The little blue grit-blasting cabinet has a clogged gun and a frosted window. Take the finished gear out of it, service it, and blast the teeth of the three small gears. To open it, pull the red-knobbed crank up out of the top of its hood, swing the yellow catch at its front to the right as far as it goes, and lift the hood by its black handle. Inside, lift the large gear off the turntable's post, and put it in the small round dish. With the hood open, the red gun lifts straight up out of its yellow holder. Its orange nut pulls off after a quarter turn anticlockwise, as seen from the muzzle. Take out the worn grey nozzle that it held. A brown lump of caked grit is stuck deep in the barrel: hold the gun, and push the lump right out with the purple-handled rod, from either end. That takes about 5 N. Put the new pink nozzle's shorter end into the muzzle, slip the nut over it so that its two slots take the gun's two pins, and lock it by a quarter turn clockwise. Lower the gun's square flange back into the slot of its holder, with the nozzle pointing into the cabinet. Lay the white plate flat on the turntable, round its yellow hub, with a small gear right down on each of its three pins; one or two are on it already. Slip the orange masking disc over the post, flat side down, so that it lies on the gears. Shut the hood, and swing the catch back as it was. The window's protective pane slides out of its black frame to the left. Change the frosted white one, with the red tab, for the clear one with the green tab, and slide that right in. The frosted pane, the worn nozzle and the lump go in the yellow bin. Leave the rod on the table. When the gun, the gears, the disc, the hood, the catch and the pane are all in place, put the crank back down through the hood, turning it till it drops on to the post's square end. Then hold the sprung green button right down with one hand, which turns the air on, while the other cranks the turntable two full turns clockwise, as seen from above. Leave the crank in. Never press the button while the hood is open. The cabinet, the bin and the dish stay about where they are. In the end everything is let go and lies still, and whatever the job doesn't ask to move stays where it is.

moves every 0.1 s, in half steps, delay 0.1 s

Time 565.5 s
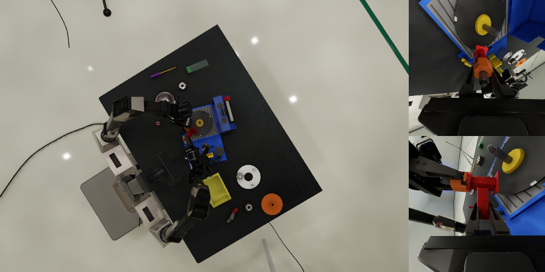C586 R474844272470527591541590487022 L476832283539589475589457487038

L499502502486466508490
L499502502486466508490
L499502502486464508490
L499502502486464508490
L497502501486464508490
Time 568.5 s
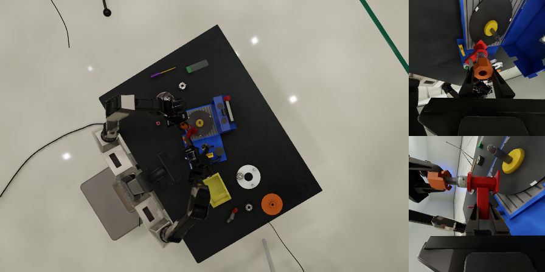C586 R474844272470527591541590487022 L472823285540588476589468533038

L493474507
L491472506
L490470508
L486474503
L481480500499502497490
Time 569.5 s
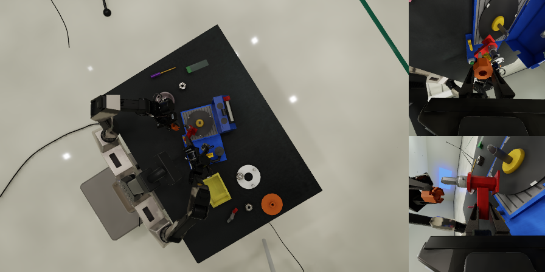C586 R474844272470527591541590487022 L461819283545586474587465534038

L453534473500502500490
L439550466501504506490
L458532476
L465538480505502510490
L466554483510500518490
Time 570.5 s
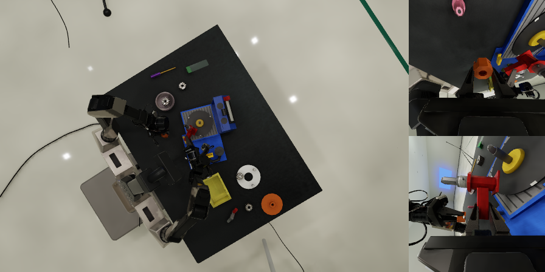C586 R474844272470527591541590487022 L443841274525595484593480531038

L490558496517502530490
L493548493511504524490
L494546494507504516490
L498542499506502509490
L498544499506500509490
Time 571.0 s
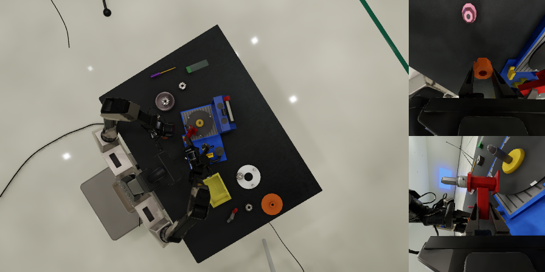C586 R474844272470527591541590487022 L441851273511599493595492529038

L493542500505500510490
L493534500505502508490
L494526501503502507490
L494522501503500507490
L496520502
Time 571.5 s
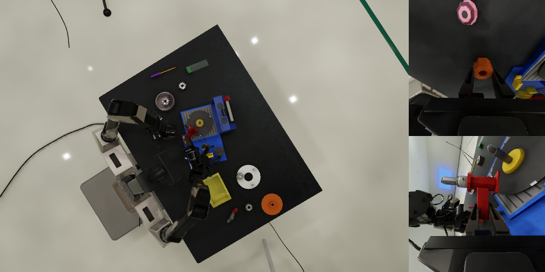C586 R474844272470527591541590487022 L441859273506600496596496528038

L497516501
L494514501
L496512502
L496512502
L497514501
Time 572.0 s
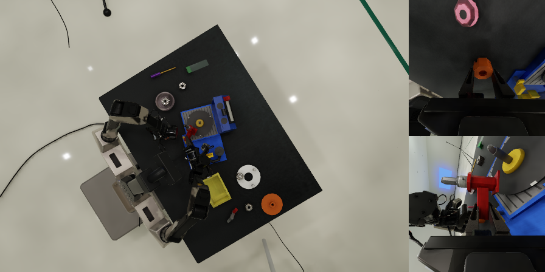C586 R474844272470527591541590487022 L441861273505600497596496529038

L496510500
L494506501
L494504501
L496504500
L494504501
L496504500
L497504501
L497504501
L497504501
L497504501
L497504501
L497502501
L497502501
L497504501501500503514
L497504501501500503514
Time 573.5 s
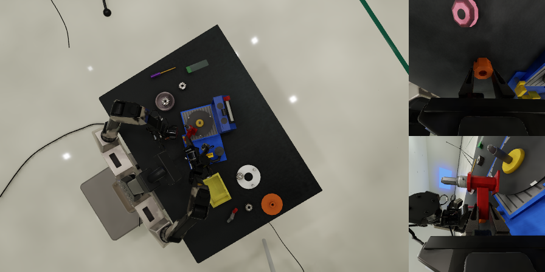C586 R474844272470527591541590487022 L441862273505600497596496529038

L497502501501500503512
L503496499
L506494499
L506496499
L503496499
L504498500
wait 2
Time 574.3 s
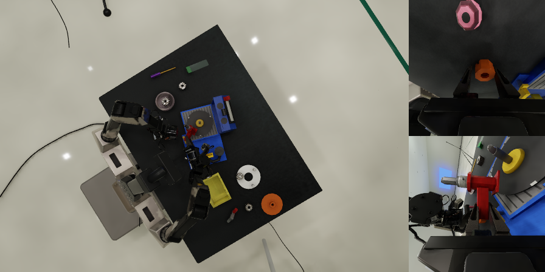C586 R474844272470527591541590487022 L440863273503600497596498529050

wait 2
L499472502
L499444502
L511430505509508486500
L522434507516514475500
L521450504521518471500
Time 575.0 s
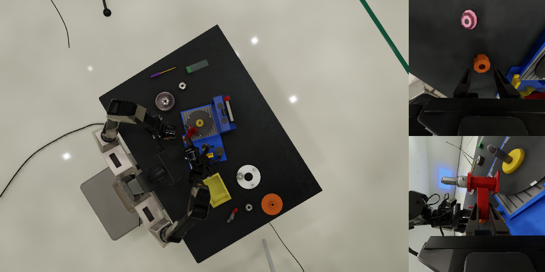C586 R474844272470527591541590487022 L441854274507600502596493526050

L522462502521520471500
L519470500522520473500
L518472502520520475500
L519470503520522475500
L520468506523522474500
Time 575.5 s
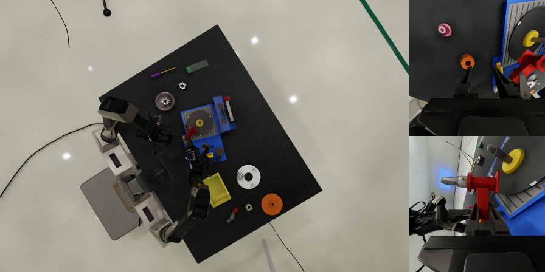C586 R474844272470527591541590487022 L448845276532593519594467506050

L522466507522522476500
L523466505521522478500
L526464507523524479500
L526462507523526482500
L530458509521526485500
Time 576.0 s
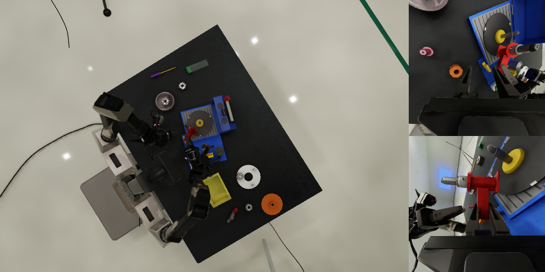C586 R474844272470527591541590487022 L455836279554579528584451477050

L532454509520528487500
L536450511519530493500
L539448513518532497500
L543444515516532501500
L543444518514532504500
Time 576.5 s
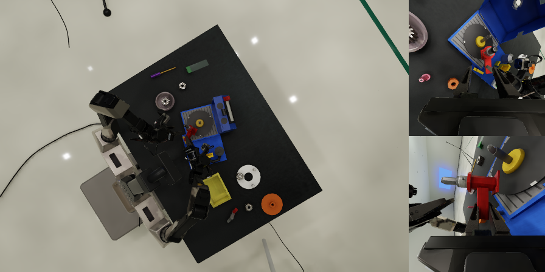C586 R474844272470527591541590487022 L463825281566571525570454445050

L528464513508518503500
L512484507
hold
L497504501
L497504501
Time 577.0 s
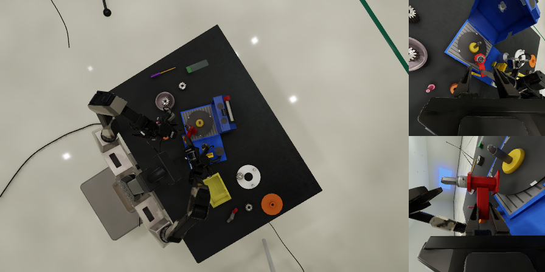C586 R474844272470527591541590487022 L468819283568570521564458436050

hold
L506510502499500502484
L512518503499498502484
L517524506500498500490
L519526507
L515526507
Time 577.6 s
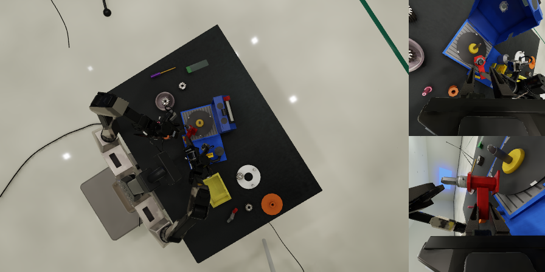C586 R474844272470527591541590487022 L470821283568570521564456437034

L511522505
L510518504
L510516504
L510516504
L508516503
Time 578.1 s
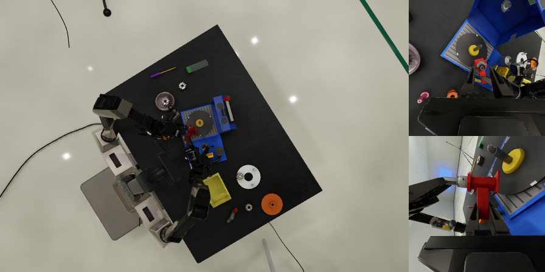C586 R474844272470527591541590487022 L473825285568570521564457437034

L506514502
L503508499
L500504500
hold
hold
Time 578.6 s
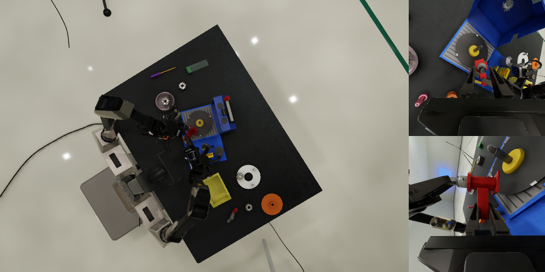C586 R474844272470527591541590487022 L474826285568570522565457437034

L500502500499500502466
L500502500499500502466
L500502500500500500479
L500500500500500500486
L500500500500500500486
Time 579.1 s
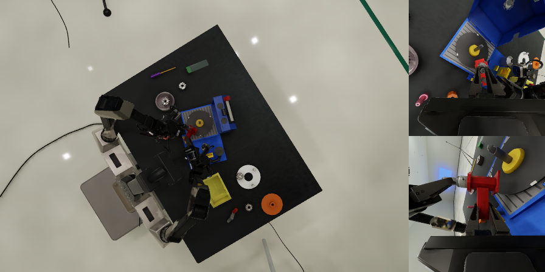C586 R474844272470527591541590487022 L474827285567571521565457437014

L500500500500500500486
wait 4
L496492502
L493482503
L490478505
L489474507
L489472507
L491472506
L489470507
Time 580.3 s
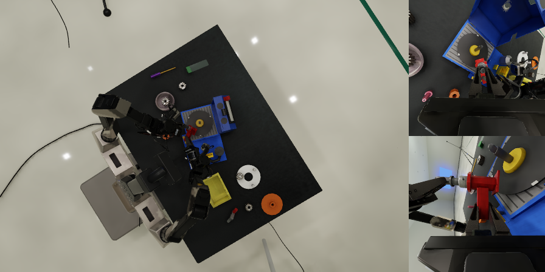C586 R473844272469527591541590487022 L472823286567571521564458436014

L489466507
L500468504502502489490
L511472502506504480490
R510494473496502495490 L519490496508504477490
R520486446492504490490 L523506491508506477490
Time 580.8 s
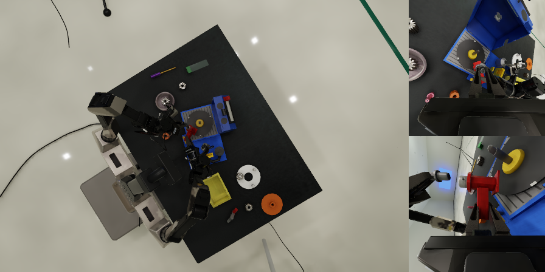C586 R474843272470527591542590487022 L473817287573565522560455434014

R526478429490506489490 L524514489510508476490
R519482451493504493490 L513514491506504487490
R518480452494504491490 L514516490506504487490
R520484439490504489490 L525512487507508481490
R524482425489504488490 L527516484509510478490
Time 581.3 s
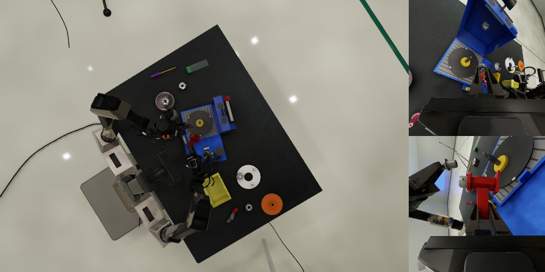C586 R478839259476535590548585480022 L478817285584549522548449428014

R518484450494504491490 L515520488506506490490
R518482452495504492490 L518518483506506490490
R520486439489504491490 L527512477509510482490
R525482426488506490490 L531514473511512479490
R518482452494504491490 L517522480508508491490
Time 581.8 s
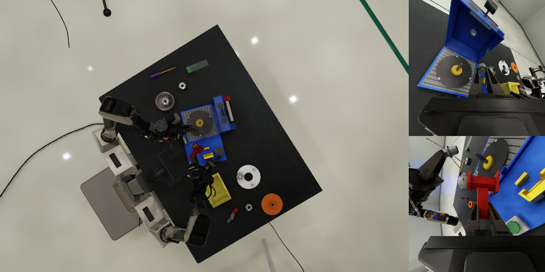C586 R483836245481544588554579471022 L485818281593532519534448422014

R520480453495504490490 L520518472508508491490
R521488440489506488490 L529508462511512486490
R528482425485508486490 L535512451511516483490
R517484451492504490490 L521518463507512493490
R520482453493506489490 L522512455508514495490
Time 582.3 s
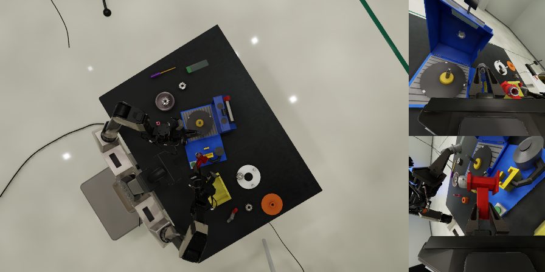C586 R489832232490552585559572463022 L491821274597521513521452415014

R525486442488506485490 L530500438511518490490
R530482429485508483490 L537496426512522489490
R522482455491506487490 L526506448508516495490
R521482459491506487490 L526502448508514495490
R524486451485506486490 L530496438510518492490
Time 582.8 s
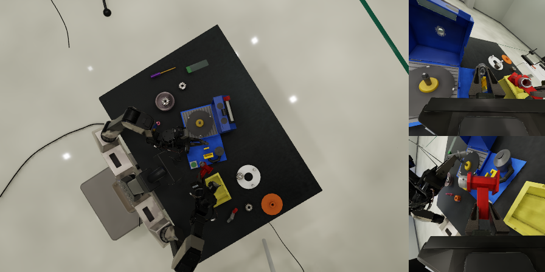C586 R494828220500560580565561455022 L497822262599515501507460409014

R530482441485510483490 L536494424511522490490
R523482460491508487490 L526502443509516494490
R521484459490506486490 L526500443509516494490
R524488451486506484490 L529500435511518493490
R531484444486510481490 L535494425513520491490
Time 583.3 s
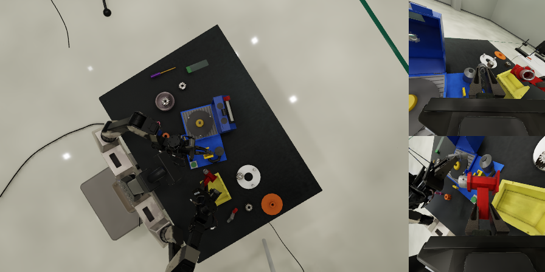C586 R499825209511567573569548445022 L504822249599510488491469405014

R523484460490508486490 L525500442508516495490
R521486459489506488490 L525500442508516495490
R524486451485506486490 L529498435511518493490
R529484443485510483490 L535492425511520490490
R521486459490508486490 L525498442508516495490
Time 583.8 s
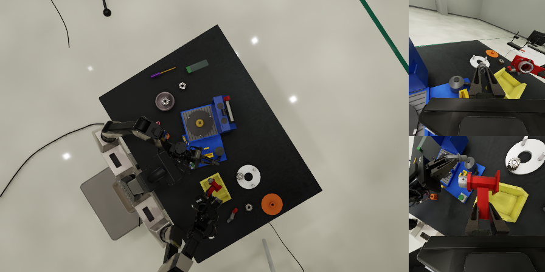C586 R506821198524573564571532437022 L511821234596506474476480405014

R522486457490508486490 L520504442510516499490
R526486448485508483490 L519504432515518502490
R532484438481512481490 L523496422516520501490
R534480434482512479490 L515500424515520507490
R537480431481512478490 L506508430518518513490
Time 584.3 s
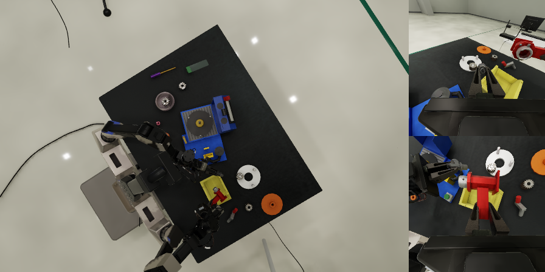C586 R512817186538574555571515431022 L517823219591512461462491408014

R534484434481514481490 L501506442516514515490
R520492461489512491490 L496504446516512520490
R509502482496508500490 L489510446520510524490
R499504497 L487512449520510524490
R500504496 L488514452518510523490
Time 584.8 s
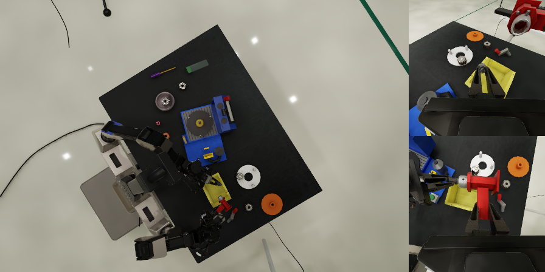C586 R517814177549574546567502426022 L516828206582535455453498412014

R500506496 L490534463517508522490
R500506496 L491550469517506522490
R499506497 L494560480513504517490
R499504497 L497554486507502511490
L499544494504500509490
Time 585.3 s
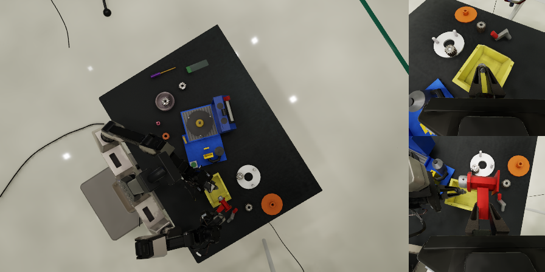C586 R517814177548575546567502426022 L514838199571555457447501415014

L501526498504498505490
L503518502502498504490
L502514501
L502516501502500504490
L502516501
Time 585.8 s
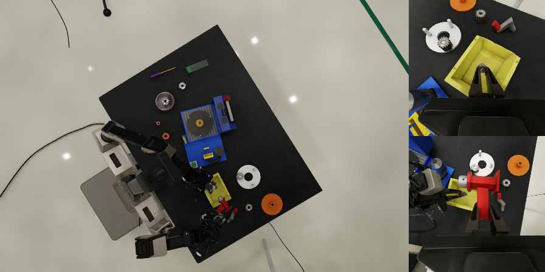C586 R517814177548575546567502426022 L513845199569560458448501415014

L501516498
L502516501501500503490
L502514501502500504490
L502510501
L501504498
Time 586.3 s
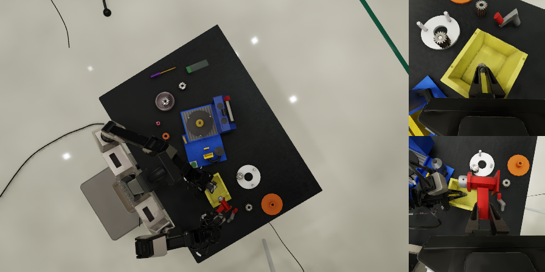C586 R517814177548575546567502426022 L513849199567562459447501415014

hold
hold
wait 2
L502498501500498500514
L502498501500498500512
L501498498500500500510
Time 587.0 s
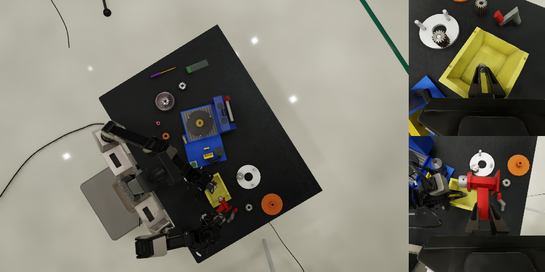C586 R517815177548575546567502426022 L513849199567562459448501415020

hold
hold
hold
hold
hold
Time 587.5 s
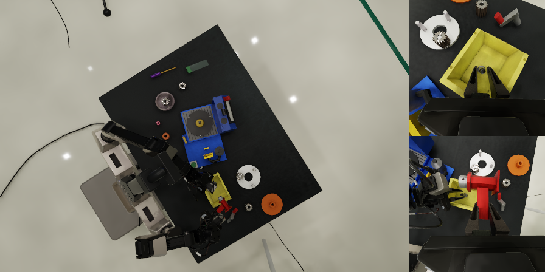C586 R517815177548575546567502426022 L514849199567562459448501415025

hold
hold
L500474500495500492512
L500448500491500485512
L498440503487498480507
L498440506484496476500
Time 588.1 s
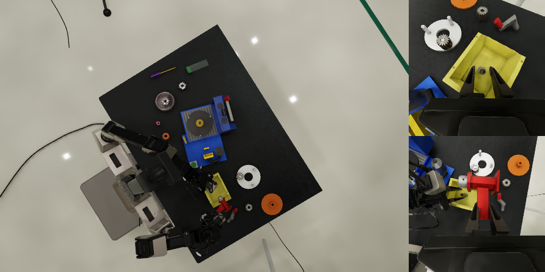C586 R517815177548575546567502426022 L514845200571557459449500414036

L495460508484496476500
L492474509486496477500
L487480518483494475500
L484480525480492471500
L474486549484488476500
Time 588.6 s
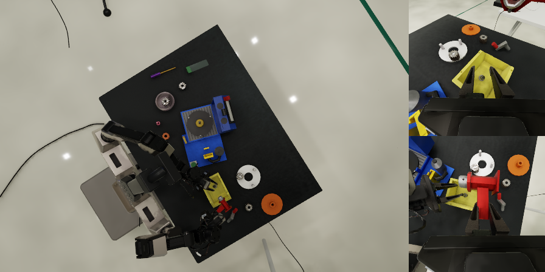C586 R517815177548575546567502426022 L513835201584533456454498411037

L466488566487486483500
L467488564490488486500
L467490564494488494500
L465496567497490501500
L461496573500490504500
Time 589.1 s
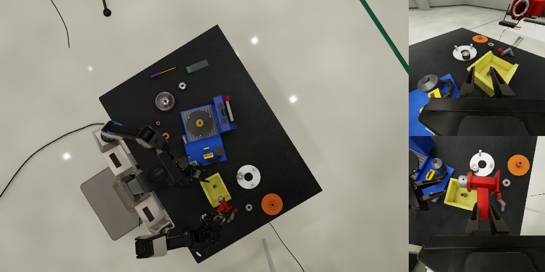C586 R517815177548575546567502426022 L506833215591519462462496407037

L475492555499492502500
L474492552499492502500
L469496561500490504500
L461502573502488508500
L476494553501492503500
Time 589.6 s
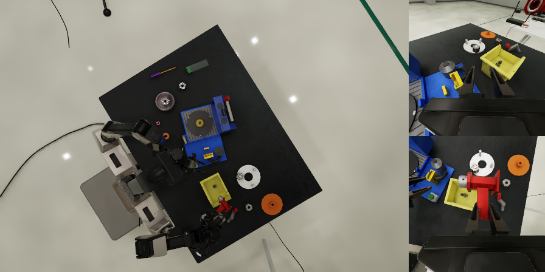C586 R517815177548575546567502426022 L499834228592522469470495405037

L476492553499492502500
L468496562500490504500
L460500571500490507500
L473492554501492503500
L473492554501492503500
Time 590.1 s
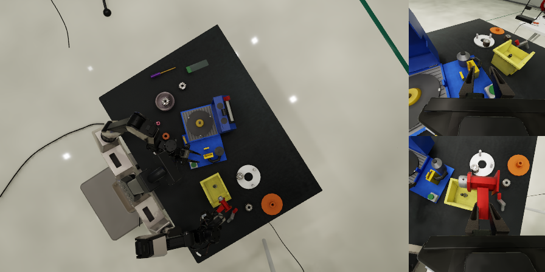C586 R517815177548575546567502426022 L492833242593526476477494403037

L469496561500490504500
L461500573500488507500
L474494552501492503500
L473494554501492503500
L466496561500490504500
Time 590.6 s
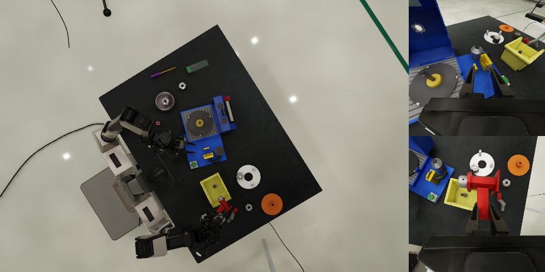C586 R517815177548575546567502426022 L485833255594530483484493401037

L460498571500490507500
L474494549501494503500
L472494551501492503500
L465498559500490504500
L460498571501488506500
